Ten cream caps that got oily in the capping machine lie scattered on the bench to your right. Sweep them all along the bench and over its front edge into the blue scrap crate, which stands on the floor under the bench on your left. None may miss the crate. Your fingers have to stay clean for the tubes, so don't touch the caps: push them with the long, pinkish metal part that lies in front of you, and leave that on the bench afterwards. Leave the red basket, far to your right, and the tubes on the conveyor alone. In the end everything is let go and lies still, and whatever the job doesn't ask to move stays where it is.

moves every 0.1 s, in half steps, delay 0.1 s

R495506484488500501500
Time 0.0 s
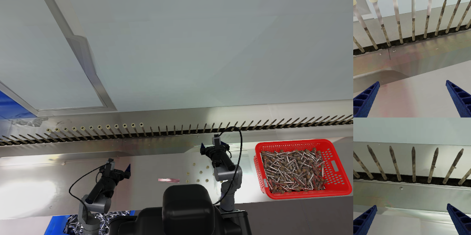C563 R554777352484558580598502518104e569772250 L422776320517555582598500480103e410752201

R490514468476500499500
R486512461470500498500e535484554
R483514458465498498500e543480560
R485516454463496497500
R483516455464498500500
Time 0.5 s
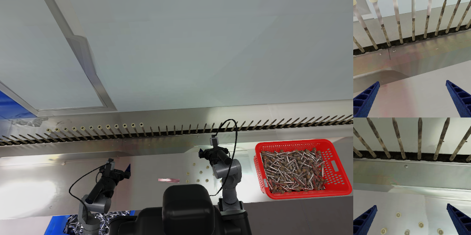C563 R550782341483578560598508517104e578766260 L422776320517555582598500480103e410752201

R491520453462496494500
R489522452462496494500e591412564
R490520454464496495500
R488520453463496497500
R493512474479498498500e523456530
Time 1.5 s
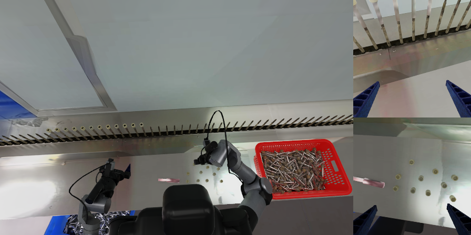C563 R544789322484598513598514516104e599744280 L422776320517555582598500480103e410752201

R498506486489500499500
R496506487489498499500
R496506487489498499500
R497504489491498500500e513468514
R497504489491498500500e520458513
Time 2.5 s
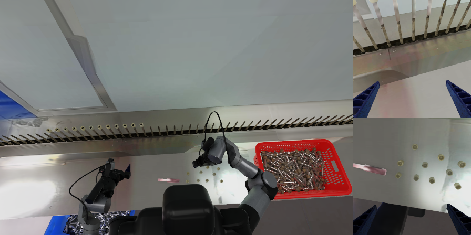C563 R542791317484599499597516516104e602735285 L422776320517555582598500480103e410752201

hold
hold
hold
hold
hold
hold
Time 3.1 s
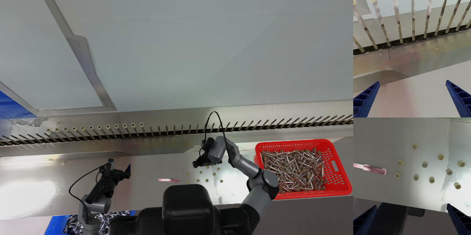C563 R543791317484599500598515516104e603734285 L422776320517555582598500480103e410752201

hold
hold
R488514496503488499460
R478526491504476497460
R468534484504466497462
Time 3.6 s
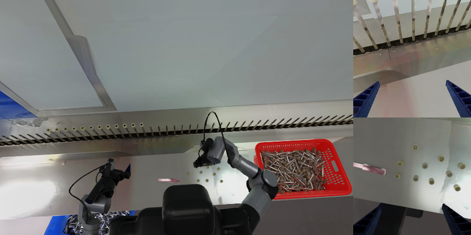C563 R541794316485599500596514524070e602734286 L422776320517555582598500480103e410752201

R467538485505462498482e489488517
R465540484507462499493e489486517
R472540485508462497500
R466540483505462498500
R466540483505462498500
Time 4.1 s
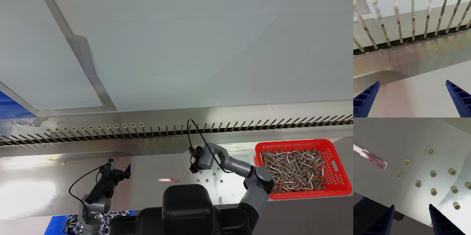C563 R532804313487599501583511555052e597735289 L422776320517555582598500480103e410752201

R465540484506462501500
R465540484506462501500e479508510
R468540484506462501500e478508509
R467540485506462501500
R468542484506462501500
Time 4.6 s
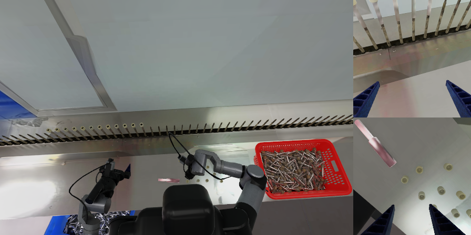C563 R524814310485599502559507581052e591739290 L422776320517555582598500480103e410752201

R468540484506462501500
R468540484505462503500
R467540485505462503500
R482524491504480502500
R482520491502482501500
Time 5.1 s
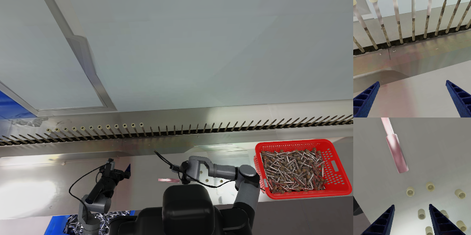C563 R516823306483598502532503595052e586743291 L422776320517555582598500480103e410752201

R480524492504476502500
R479526489504478502500
R489514495502488501500
R492512494501490503500
R489512495501488503500
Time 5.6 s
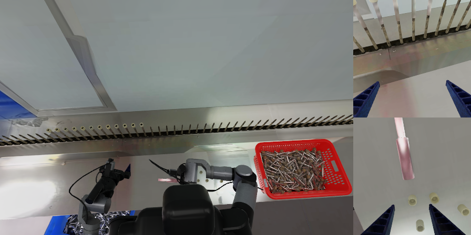C563 R512828305480598502517501599052e584744291 L422776320517555582598500480103e410752201

R490514493502488501500
R491510495502490501500
R493510496500490500500
R492510498500490500500
R490508497502492501500e495512493
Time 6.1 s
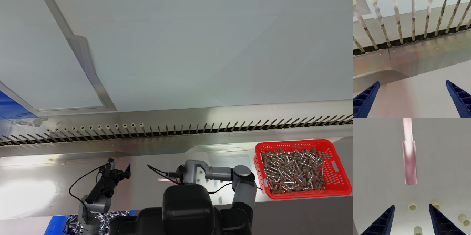C563 R510831304480598501507501600052e582745290 L422776320517555582598500480103e410752201

R493506496502492501500e497512492
R496504495
hold
hold
hold
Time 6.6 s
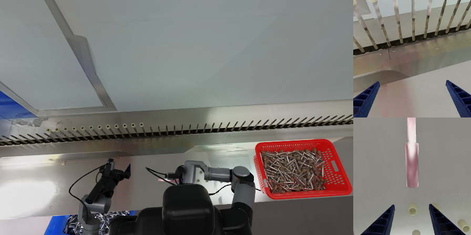C563 R509831303479598501504500600052e581747289 L422776320517555582598500480103e410752201

R493530501
R488560501500502500500
R497548496
R496542498
R490552502
R492556498
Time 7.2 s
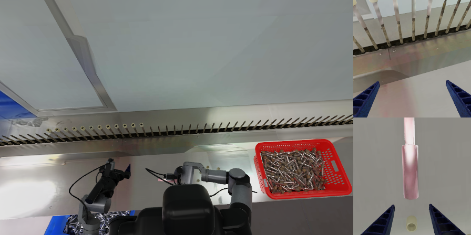C563 R506844304479598501505500600052e577751287 L422776320517555582598500480103e410752201

R494548499
R496526498500500500460
R501510498500500500460
R502502501500500500462
R502500501500500500477
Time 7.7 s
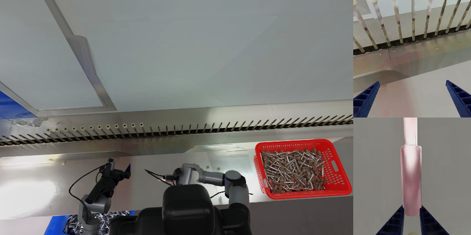C563 R505850304479598501505500600024e574754286 L422776320517555582598500480103e410752201

R502500501500500500477
R502502501500500500477
R507472499500512500490
R513440500500524500490
R532450503504530502490
R554476505506532501490e555506467
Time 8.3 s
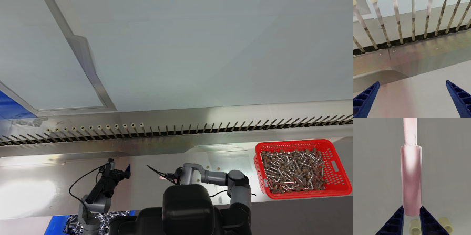C563 R509842305479598506520499598024e580753284 L422776320517555582598500480103e410752201

R572494501504534497490e557508459
R567494501503536499490
R540496500503520499490
R541492499503520499490
R556486504504530500490
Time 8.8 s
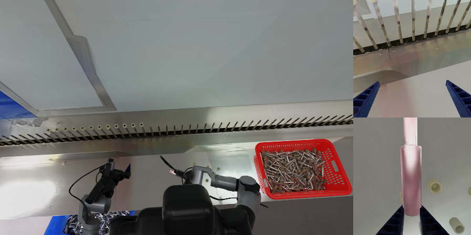C563 R524841305483598514544495589024e591752278 L422776320517555582598500480103e410752201

R546492503503520499490
R539486502503520499490
R555478503504528497490
R546482501504520497490
R538476501503520499490
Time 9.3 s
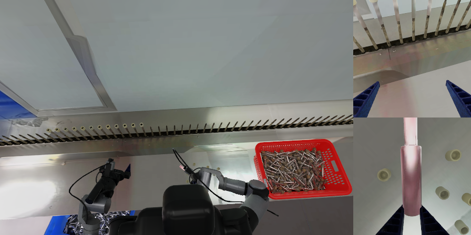C563 R538837306489597520562491578024e600750272 L422776320517555582598500480103e410752201

R550468503503526499490
R546472506503522499490
R548464502503524499490e528486476
R563450503502532496490e534480473
R572444505503534495490
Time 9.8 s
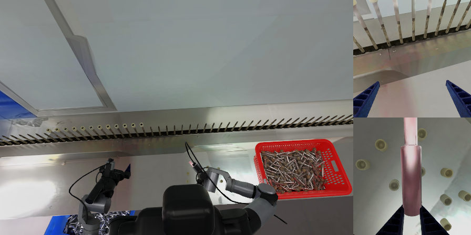C563 R552829307497597523579488560024e608745268 L422776320517555582598500480103e410752201

R566444507505534496490
R537466503503518499490
R508488502
hold
hold
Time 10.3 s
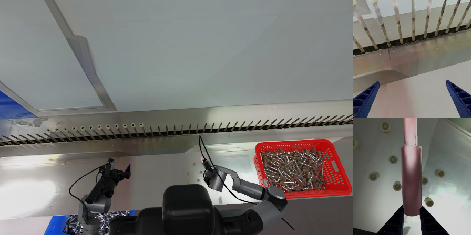C563 R561822308502597525587486548024e614740264 L422776320517555582598500480103e410752201

hold
R524510488499506502490
R549522475497512505490
R545520478496510503490
R542518479498510504490
R551522475499512506490
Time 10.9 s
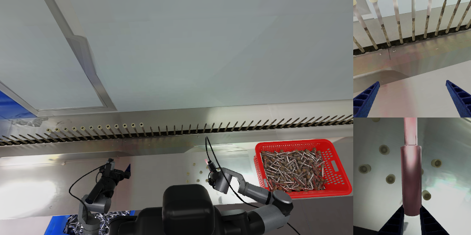C563 R568825304500597524590490542024e619735258 L422776320517555582598500480103e410752201

R563528469495512504490
R560526470495512504490
R564526472497514505490
R562526471497514505490
R559532472497512505490
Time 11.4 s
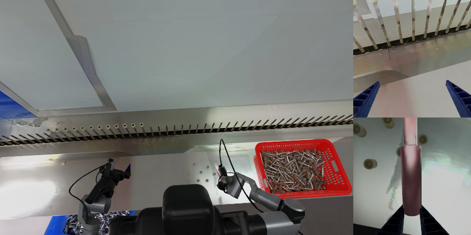C563 R583832296497598521595496532024e625727249 L422776320517555582598500480103e410752201

R559536472497512505490
R554532474498512504490
R538542483499508502490e498516479
R523556489
R513558493
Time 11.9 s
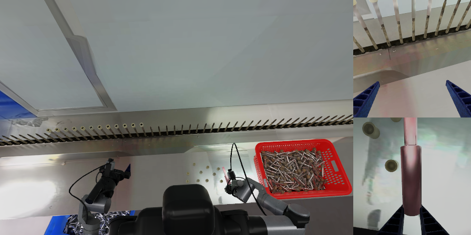C563 R593842292494598521597500525024e625726244 L422776320517555582598500480103e410752201

R506554496
R471530496
R442508490500496500490
R442500490
R443500489
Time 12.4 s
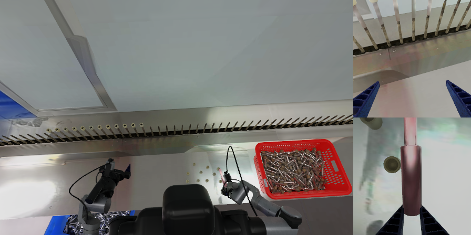C563 R586849290494598521596500527024e621736242 L422776320517555582598500480103e410752201

R435500487
R421500484
R449500490
R451498491
R440498490
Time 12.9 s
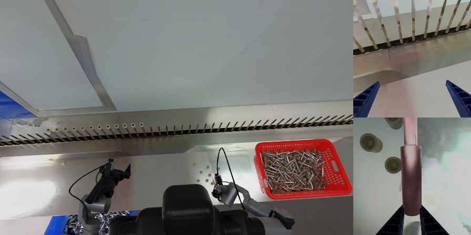C563 R573849287495598521596499526024e616744241 L422776320517555582598500480103e410752201

R421500484e459552488
R449500490500502500490e468538488
R451500491
R440500490500504500490
R421498487499504502490
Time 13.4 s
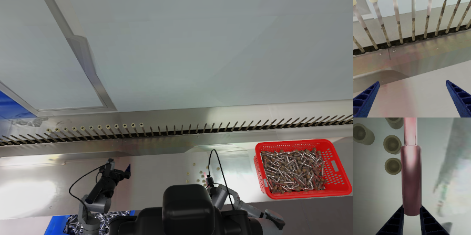C563 R556849284495598521597500525024e608754239 L422776320517555582598500480103e410752201

R451500491
R447500493499504502490
R439500491
R423500488499504502490
R453500491e457526492
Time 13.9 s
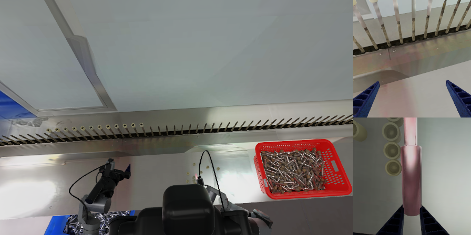C563 R540849281496598520598500521024e597763239 L422776320517555582598500480103e410752201

R452500493500502500490e454526492
R443502493501504498490
R424500490500504500490
R452500493
R451500495
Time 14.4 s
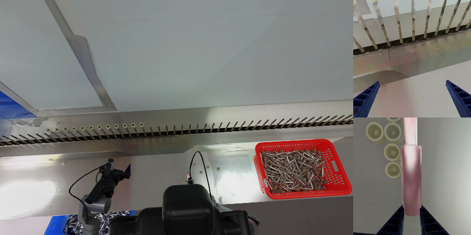C563 R526849280496598521598500519024e583769239 L422776320517555582598500480103e410752201

R441502497500504500490
R422500494
R453502496
R452500498498502504490
R440500499498504508490
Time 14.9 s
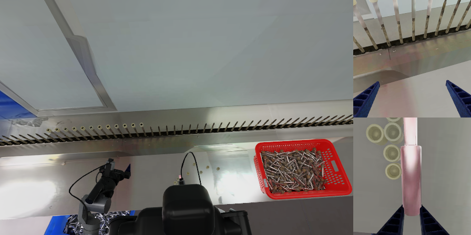C563 R512849279495598520599501516024e572772241 L422776320517555582598500480103e410752201

R425500497499504511490
R452502498499502506490e481502524
R451500500500502509490e485500528
R440500503501502512490
R425500497497504514490
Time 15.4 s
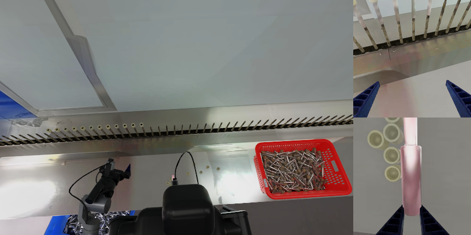C563 R496849278486597520599511513024e565773245 L422776320517555582598500480103e410752201

R451500500497502510490
R452500502500504509490e482498527
R437500504501506512490e476496530
R425500502500504513490
R453502500498504508490
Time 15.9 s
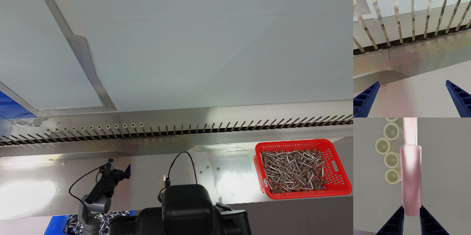C563 R480849279477595519597522509024e558773249 L422776320517555582598500480103e410752201

R454502501498506508490
R441500506499508511490e471492530
R467468503499504506490e493492539
R504434506
R527422525503500495490
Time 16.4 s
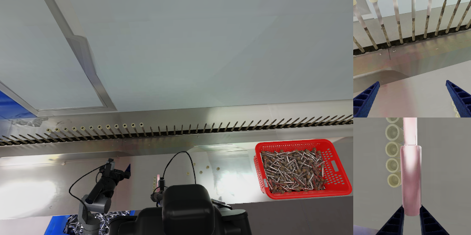C563 R472843279473594519596527505024e553771256 L422776320517555582598500480103e410752201

R537422542502500487490
R547428558502498483490e502478575
R545430561502498483490e503470587
R552434569506500480490
R550434564504500479490
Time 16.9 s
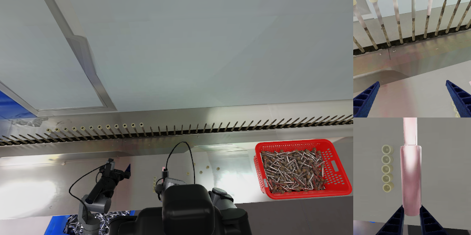C563 R484825291487597519599512505024e555765270 L422776320517555582598500480103e410752201

R551434562503500481490e499458572
R549434563503500481490e512432603
R552434569506498480490
R554434570506498479490
R552436565504500479490e513398585
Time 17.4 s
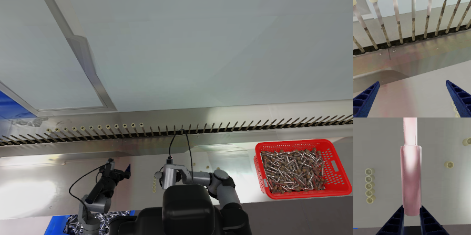C563 R498809306504598520600494506024e556751289 L422776320517555582598500480103e410752201

R549440563505498482490
R526464541505500489490
R510488512e500478513
hold
hold
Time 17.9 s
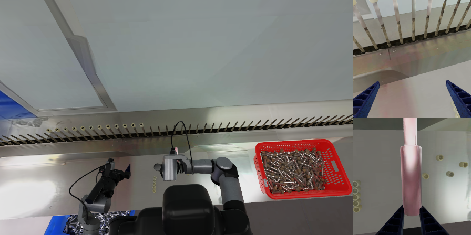C563 R504801314512597522599486506024e558738300 L422776320517555582598500480103e410752201

hold
hold
R527512500
R555524499499500502490
R552524495
R549522492498498504490e563478505
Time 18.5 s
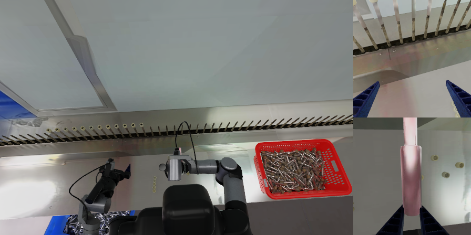C563 R512805314512597522599487506024e566738299 L422776320517555582598500480103e410752201

R557526493e574468504
R572526499502500501490
R541518494
R542518492499498502490
R555524494e560478488
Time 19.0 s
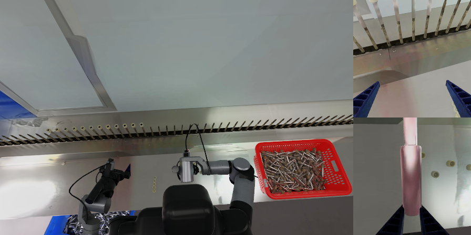C563 R524810313508597522599490507024e581735297 L422776320517555582598500480103e410752201

R571530494499500502490e570476482
R543518495
R542518492
R555524494498500504490
R571530494
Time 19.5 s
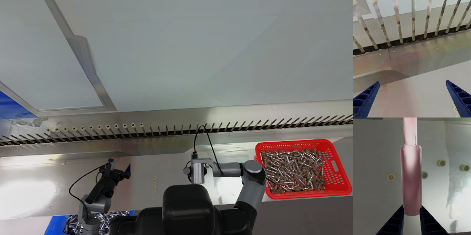C563 R538816312506597522599492507024e594731293 L422776320517555582598500480103e410752201

R543518495
R539518493499500502490
R555524494500498504490
R574530491
R544518493
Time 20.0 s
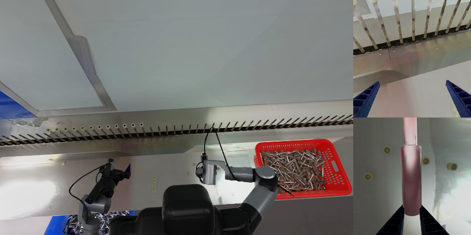C563 R553822311504598522600494507024e606728285 L422776320517555582598500480103e410752201

R541518494499500502490
R554524496
R573532493499502502490
R543520495e525496468
R547518495e523496469
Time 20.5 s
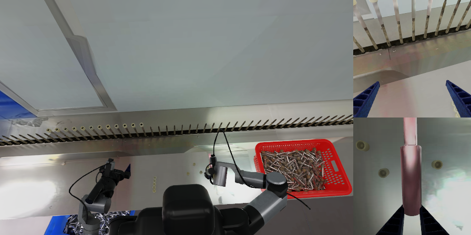C563 R565827310503598521600496507024e614724277 L422776320517555582598500480103e410752201

R555522497500500504490
R574530495
R546520494
R544522493
R554528496498500504490
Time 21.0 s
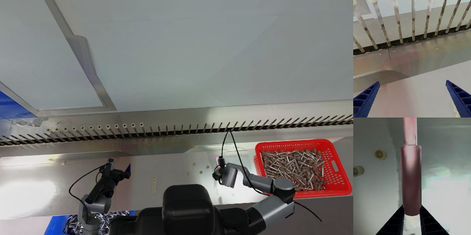C563 R576832310499598522600499508024e619722270 L422776320517555582598500480103e410752201

R571534494
R552548495
R537562494500500500490
R519542494
R511538497
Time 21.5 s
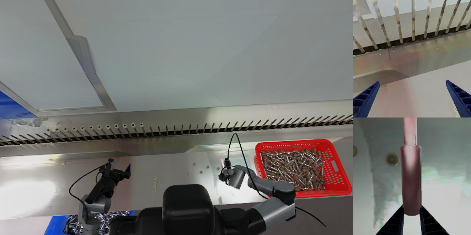C563 R588843309499598521600499507024e619725268 L422776320517555582598500480103e410752201

R499546502
R471534494 L505508496496498500500
R446510495e483538498 L506516492492498503500
R445500499e488528496 L509512496495498502500
R445500497 L510514494493498501493
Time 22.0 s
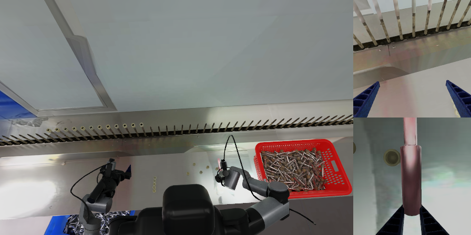C563 R579849309499598521600500508024e616733269 L423778319515559580598500481103e410753202

R439500496 L512520490488496501493
R421498496 L513524488488496501495
R453498500 L510512494
R454500499 L511518492492498503493
R443500498 L513528488486496502493
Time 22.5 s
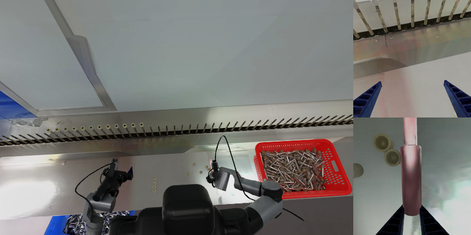C563 R567849307500598521600499507024e610739271 L424783316511566574599500485095e410754204

R421498496 L521530486484496501500
R454498497 L511518492490498502500
R454500497e476528499 L514520491490498502492
R442502495e466536501 L514532485483494503492
R421500491 L523538482481494502495
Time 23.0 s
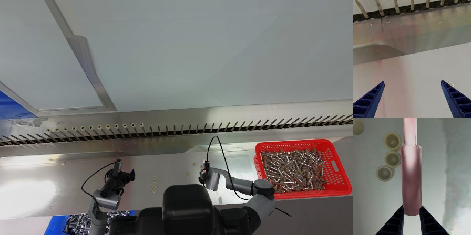C563 R550849306499598521600500508024e603746273 L428791312507576565599500489084e410757208

R459500497 L515520492490498502500
R459500497 L514522489488498501492
R445500494 L514532485484494501492
R423500492 L520538483481494502495
R457500496 L514524489488496501500
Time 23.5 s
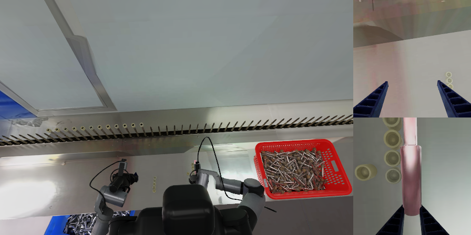C563 R535849305499598521600500508024e593753275 L431799308503584554600500494077e411760215

R457500496 L514524491489496499492
R445502494 L514534485482494500492
R424500490e440530499 L521540481479494501495e495504536
R460500495e465520493 L514522491488496501500e486496522
R456500493499502502490 L510522489488498501492
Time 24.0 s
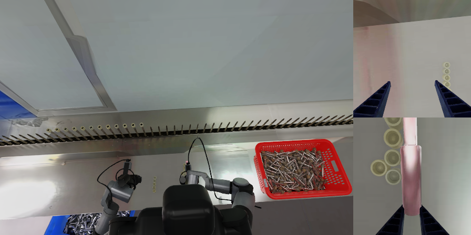C563 R521849303498598521600500508024e581758277 L435806305501590544600500498070e412762221

R445502494 L512530486485496499492
R426500491 L515536483482494500495
R460502495 L509522491490496502500e484492523
R458500494500502504490 L510516494491498500495e477486522
R443502493499504511490 L508522488488498501495
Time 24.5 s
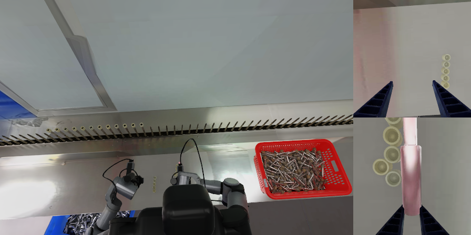C563 R509849302497598521600501506024e570761277 L437812302499594533600500502061e410762226

R424500490499504515490 L513526488487496500500
R459500497501502507490 L508516493492496498500
R460500495499502506490 L507514495492496498500e481486519
R447502493499504511490 L510522489489496499500e477484527
R467502494501502507490 L506520492490498502494
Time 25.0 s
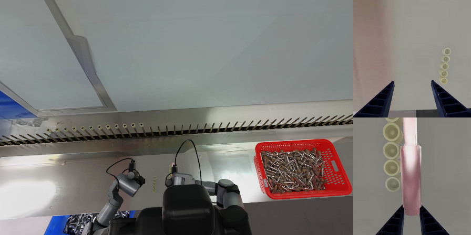C563 R493849300488597521599512504024e565763276 L440817299499597524600500506058e409761231

R510506498 L508514493493498501494
R516506499499500497519 L504506497e490492511
R507504499499500497519 L503502499e487490507
R505504498499500497516
hold
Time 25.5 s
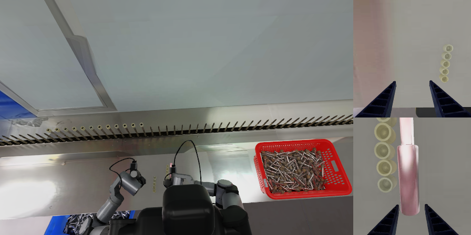C563 R494850300488597521599511504041e564763275 L441819298498598521600500507053e407760234

hold
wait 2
R504472493
R506448488
R502448492
R501458494 Le475478510
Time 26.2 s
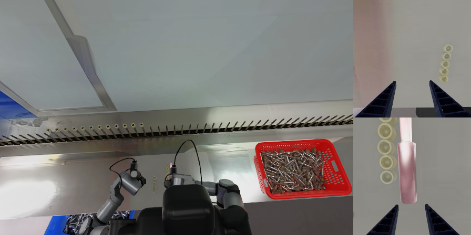C563 R496843298489597521599511504041e566763276 L441819299498598521600500507053e406759234

R503464495 Le470474514
R500468496
R502474496
R501480498
R501484498 Le474474511
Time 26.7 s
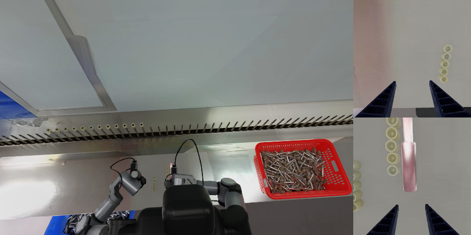C563 R496836296489597521599511504041e568761278 L441819299498598521600500507053e404757236

R501486498 Le470470514
R501488498
R500488500e504490513
R500488500e505488516
R500490500 Le481478511
